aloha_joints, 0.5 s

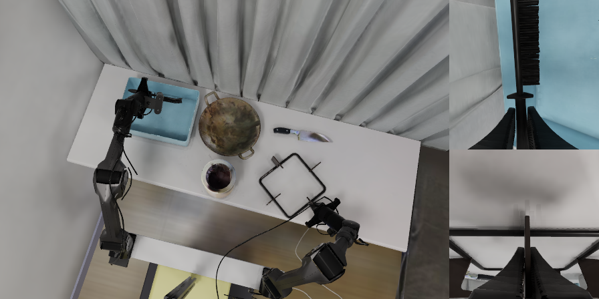R joints -41 114 -55 51 52 49, 319 -397 40, 39 48 -79, -78 63 0, 4. L joints 6 129 -115 -7 47 98, 581 344 164, 60 0 -80, -80 0 -60, 11. Camera 77 -96 1484, 26 7 -96, 24 -97 0
[0.106, 2.251, -2.013, -0.114, 0.813, 1.717, 0.11, -0.720, 1.997, -0.964, 0.895, 0.907, 0.847, 0.04]

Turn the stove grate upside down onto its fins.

[0.106, 2.251, -2.013, -0.114, 0.813, 1.717, 0.00, -0.645, 1.605, -0.863, 0.842, 0.800, 0.788, 0.00]
